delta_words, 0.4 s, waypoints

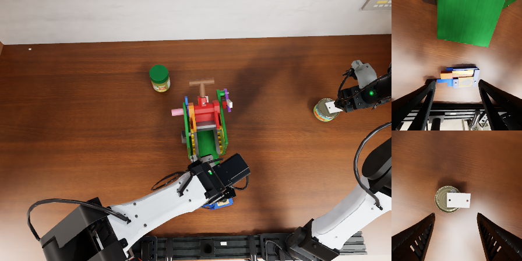R 478 679 359, -6 96 26, 97 0 23, 73. L 45 732 87, 12 99 4, 95 -12 27, 73. Camera 785, -1 93 36, 100 1 0

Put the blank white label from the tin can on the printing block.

R right 3 down 14 away 4 tipnear 1 cw 1 open 1 L right 0 open 1
